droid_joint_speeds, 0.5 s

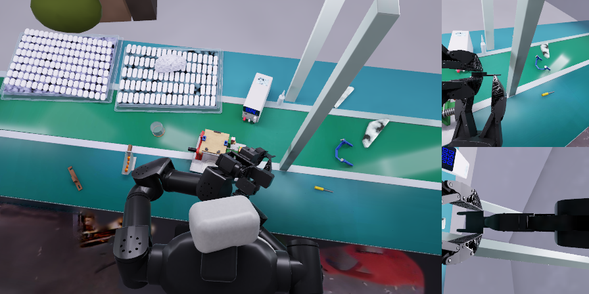R joints 5 -18 47 -106 21 6 -80, 406 -159 292, 80 -45 40, -57 -79 25, 45. L joints -58 15 -75 -126 -47 67 -78, 403 -149 318, 39 -52 -76, -72 33 -60, 9. Camera 49 -5 1389, 34 2 -94, 5 -100 0

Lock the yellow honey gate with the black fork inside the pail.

[0.00, 0.00, 0.00, 0.00, 0.00, 0.00, 0.00, 0.37, -0.02, 0.00, -0.01, 0.00, 0.02, 0.01, 0.01, 1.00]
